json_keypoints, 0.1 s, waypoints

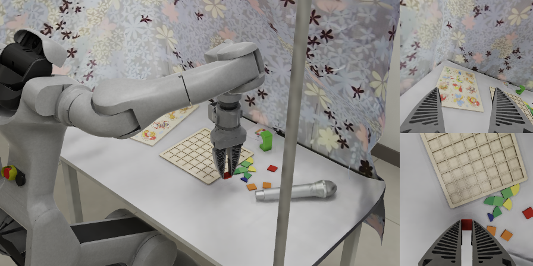R 471 -169 57, 0 0 -100, 93 -37 0, 22. L 360 267 171, 93 2 -36, 14 -94 31, 119. Camera -683 -1147 1235, 60 57 -57, 69 -73 0
{"right": {"points": [470.9, -168.5, 177.1, 451.2, -161.0, 57.2, 490.1, -176.3, 57.1]}, "left": {"points": [247.8, 263.9, 213.5, 369.7, 201.4, 192.2, 349.9, 332.0, 148.9]}}

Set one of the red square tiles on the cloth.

{"right": {"points": [436.4, -170.7, 176.6, 419.4, -165.3, 56.6, 452.9, -176.6, 56.6]}}
